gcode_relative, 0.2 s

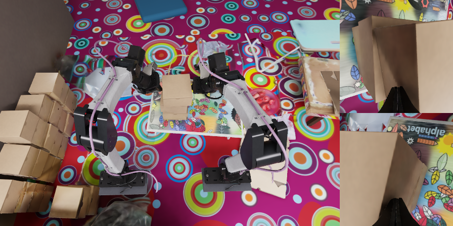R 351 -95 211, 42 47 -78, 26 -88 -40, 0. L 349 53 209, 15 -56 -82, -7 -83 55, 0. Camera -138 8 919, 46 0 -89, -3 -100 -2

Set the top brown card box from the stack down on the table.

T1 G91 G1 X-0.2 Y-0.2 Z-0.4
T2 G91 G1 X0.5 Y-0.4 Z-0.3
